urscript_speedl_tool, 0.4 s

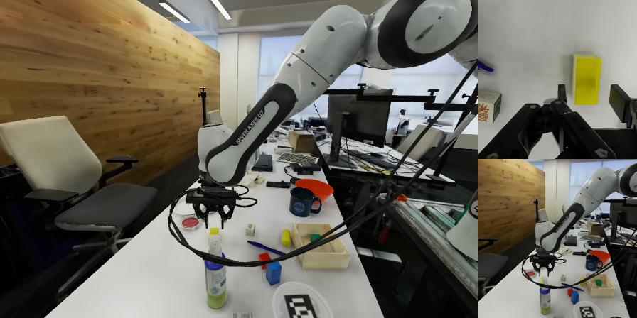R -77 424 513, 0 100 0, -100 0 2, 49. Camera 486, 0 33 94, 100 -1 0

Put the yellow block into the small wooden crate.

speedl(in_tool([-0.002, 0.001, 0.006, 0.00, 0.00, 0.00]), a=5)
rq_move(112)
